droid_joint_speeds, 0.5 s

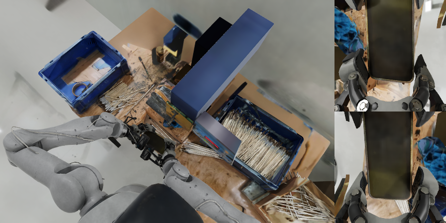R joints -10 -81 -13 -102 -52 3 48, 324 187 99, 32 60 -73, 85 15 50, 88. L joints 133 -21 -107 -119 89 -27 9, 311 276 90, 48 -59 -65, -86 -15 -49, 87. Camera 180 28 1205, 25 23 -94, 69 -72 0

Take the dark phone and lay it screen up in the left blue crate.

[0.00, 0.00, 0.00, 0.00, 0.00, 0.00, 0.00, 0.08, 0.00, 0.00, 0.00, 0.00, -0.01, -0.01, -0.01, 0.62]
